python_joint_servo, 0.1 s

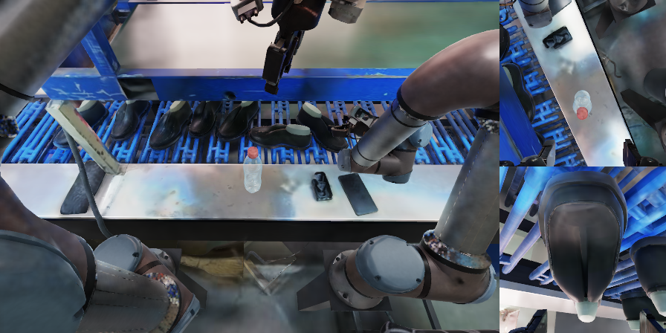R joints -95 -123 -134 36 124 -25, 552 -330 96, 68 51 -53, -60 80 0, 87. L joints -128 -88 -71 -114 97 -104, 284 -50 487, 6 14 -99, -91 41 0, 69. Camera -117 -3 774, 56 1 -83, 1 -100 -1
right.servo_j([-1.658, -2.145, -2.337, 0.632, 2.171, -0.438])
right.gripper.move(0.087)
left.servo_j([-2.237, -1.535, -1.233, -1.984, 1.700, -1.811])
left.gripper.move(0.069)

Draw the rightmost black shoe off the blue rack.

right.servo_j([-1.653, -2.153, -2.322, 0.615, 2.170, -0.446])
left.servo_j([-2.244, -1.550, -1.214, -1.987, 1.680, -1.842])
left.gripper.move(0.070)
